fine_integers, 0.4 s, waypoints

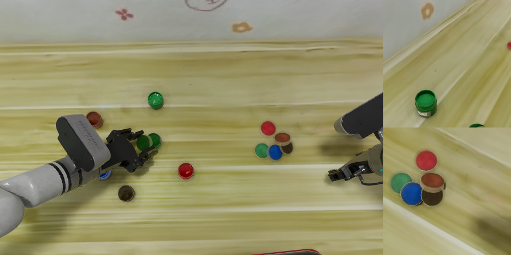R 232 -294 72, 8 4 -100, 42 -91 0, 64. L 325 116 67, 35 -63 -69, -87 -50 1, 35. Camera 157 32 863, 23 -3 -97, -11 -99 0
23158,-29380,7195,-30492,-6628,-1376,6420,32476,11633,6674,22309,-12886,9426,3523

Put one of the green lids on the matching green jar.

23152,-29404,7215,-30504,-6642,-1368,6420,32995,10702,5505,22974,-13224,9311,2876
